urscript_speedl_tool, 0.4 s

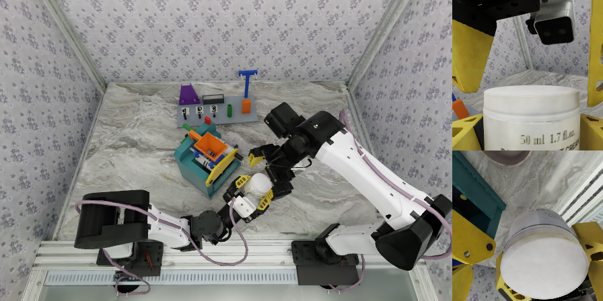R 92 629 275, -44 89 -11, 39 8 -92, 87. L 81 662 262, 71 -6 70, 69 23 -68, 62. Camera 855, -1 86 50, 100 1 0

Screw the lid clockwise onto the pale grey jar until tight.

speedl(in_tool([0.002, -0.001, -0.001, 0.00, 0.01, 0.01]), a=5) # right
rq_move(13) # right
speedl(in_tool([0.005, 0.003, 0.000, 0.00, -0.01, -0.01]), a=5) # left
rq_move(99) # left
